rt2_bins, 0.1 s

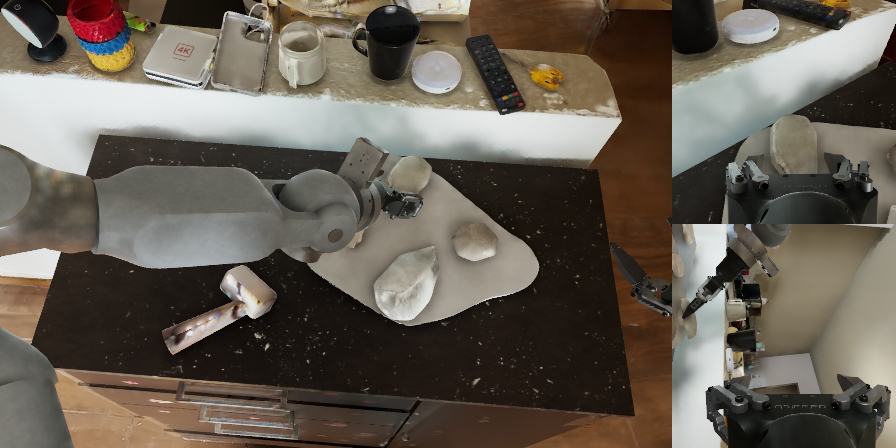R 379 -351 232, 77 60 24, -16 -18 97, 101. L 561 -97 53, 54 -45 -71, -64 -76 0, 74. Camera 81 24 862, 45 -1 -89, -3 -100 0

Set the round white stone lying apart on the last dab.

0 128 128 128 128 128 128 0 128 128 128 128 128 128 68
